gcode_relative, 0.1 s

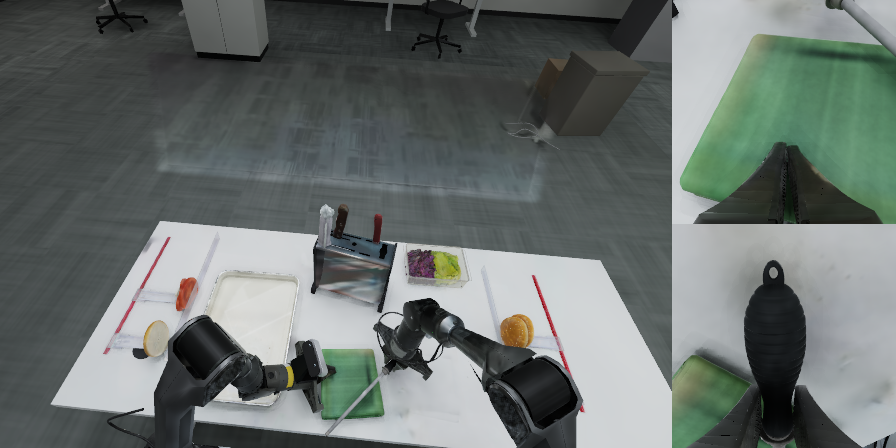R 238 -128 56, -13 12 -98, -69 -72 1, 18. L 213 25 36, 32 -75 -57, -92 -39 -1, 0. Camera -57 24 897, 66 2 -75, 6 -100 3

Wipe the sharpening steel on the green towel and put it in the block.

T1 G91 G1 X0.0 Y0.0 Z0.0 A0.0 B0.0 C0.0 S0.0
